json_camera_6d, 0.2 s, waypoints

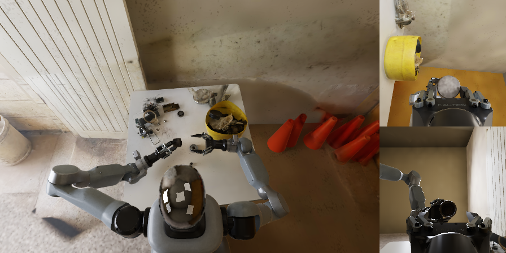R 10 89 1248, -99 -7 -14, -1 -85 53, 86. L -70 89 1253, 84 -54 7, -25 -50 -83, 48. Camera 1328, -2 -53 -84
{"right": {"position": [0.010, 0.089, 1.248], "rotation": [0.157, -0.529, -0.834, -0.012, -0.845, 0.534], "gripper": 0.086}, "left": {"position": [-0.070, 0.089, 1.253], "rotation": [-0.480, -0.682, 0.551, -0.250, -0.496, -0.832], "gripper": 0.048}}

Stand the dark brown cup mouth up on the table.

{"right": {"position": [0.010, 0.089, 1.249], "rotation": [0.150, -0.529, -0.835, -0.012, -0.846, 0.534], "gripper": 0.085}, "left": {"position": [-0.063, 0.088, 1.248], "rotation": [-0.479, -0.658, 0.582, -0.306, -0.496, -0.813], "gripper": 0.041}}
